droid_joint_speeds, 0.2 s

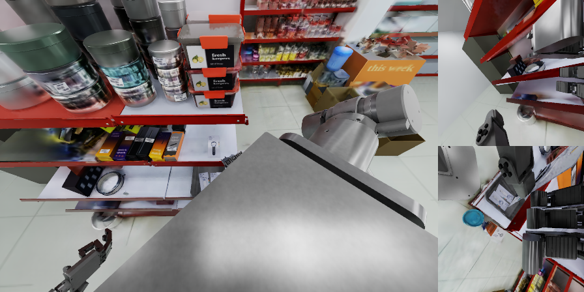R joints -142 81 -148 100 -144 -81 -79, 216 -281 400, 33 -4 -94, -73 62 -28, 0, tips -61 -84 120, -59 -92 115, -31 -91 91, -6 -90 64. L joints -110 -69 -143 2 -42 -70 59, 495 433 183, 85 45 -28, 40 -89 -22, 129, tips -62 47 147, -94 191 126, -74 219 119, -11 105 32. Torso joints 230. Base. Head -45 55. Camera 43 -43 1011, 42 -40 -81, -70 -71 -2

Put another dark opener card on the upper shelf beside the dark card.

[-0.18, -0.74, -0.32, 0.80, -0.05, -0.06, -0.43, 1.00, 0.000, 0.000, 0.000, 0.000, 0.000, 0.000, 0.000, 0.000, 0.000, 0.000, 0.000, 0.000, 0.00, 0.00, 0.00, 0.00, 0.00, 0.00, 0.00, 0.00, 0.000, 0.000, 0.000, 0.000, 0.000, 0.000, 0.000, 0.000, 0.000, 0.000, 0.000, 0.000, 0.000, 0.000, 0.000, 0.00, 0.00, 0.00]
